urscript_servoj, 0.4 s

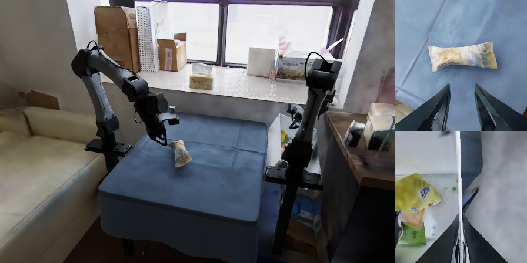R joints -17 116 75 -50 -39 -115, 371 -402 33, 17 62 -77, 97 5 25, 5. L joints -104 76 52 -48 -17 -41, -21 121 101, 21 -34 -91, -87 -49 -1, 45. Camera -879 -256 671, 84 23 -50, 26 -96 0
servoj([-0.3017, 2.0317, 1.3037, -0.8645, -0.6893, -2.0103]) # right
rq_move(243) # right
servoj([-1.8203, 1.3338, 0.9001, -0.8380, -0.2941, -0.7208]) # left
rq_move(139) # left

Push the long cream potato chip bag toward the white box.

servoj([-0.1160, 2.0046, 1.0687, -0.5317, -0.3435, -1.6930]) # right
rq_move(255) # right
